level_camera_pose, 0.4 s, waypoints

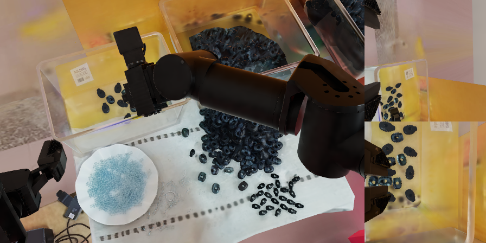R -94 836 420, -11 90 42, 95 -3 31, 16. L -287 639 218, -19 58 79, 97 1 23, 82. Camera 879, 0 92 38, 100 0 0
R476709355489590542595497531016 L428660305481558579597501523082

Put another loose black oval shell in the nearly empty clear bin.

R477710356489590543595496531027
